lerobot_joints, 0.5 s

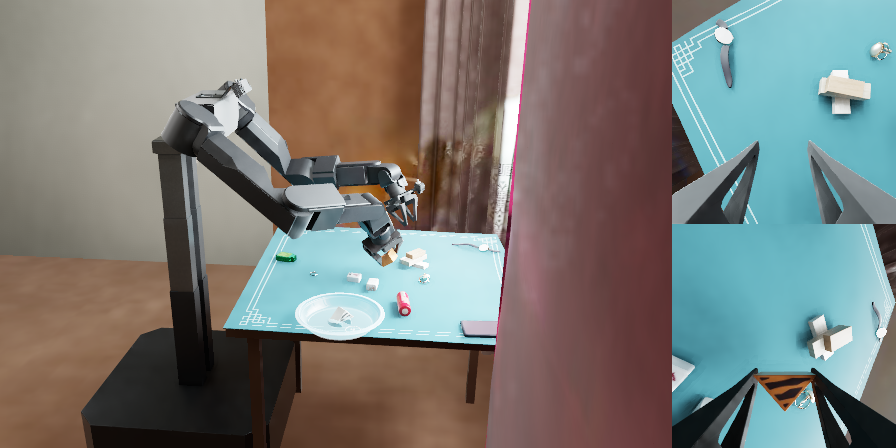R joints -58 20 71 -64 17 55 -1, 535 -48 63, 23 47 -85, 75 47 46, 59. L joints 41 -17 -22 62 30 -21 -68, 602 182 100, 43 -26 -87, -53 -85 0, 55. Camera 548 -1832 816, -9 94 -34, 100 10 0
{"right_j1.pos": -57.8, "right_j2.pos": 19.6, "right_j3.pos": 70.5, "right_j4.pos": -64.4, "right_j5.pos": 16.9, "right_j6.pos": 54.8, "right_j7.pos": -1.1, "right_grip.pos": 59, "left_j1.pos": 40.8, "left_j2.pos": -17.0, "left_j3.pos": -21.6, "left_j4.pos": 62.2, "left_j5.pos": 29.5, "left_j6.pos": -21.4, "left_j7.pos": -67.8, "left_grip.pos": 55}

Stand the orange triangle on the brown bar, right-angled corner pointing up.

{"right_j1.pos": -64.1, "right_j2.pos": 17.7, "right_j3.pos": 83.0, "right_j4.pos": -66.2, "right_j5.pos": 33.0, "right_j6.pos": 46.8, "right_j7.pos": -12.1, "right_grip.pos": 48, "left_j1.pos": 40.8, "left_j2.pos": -17.0, "left_j3.pos": -21.6, "left_j4.pos": 62.2, "left_j5.pos": 29.5, "left_j6.pos": -21.4, "left_j7.pos": -67.8, "left_grip.pos": 56}
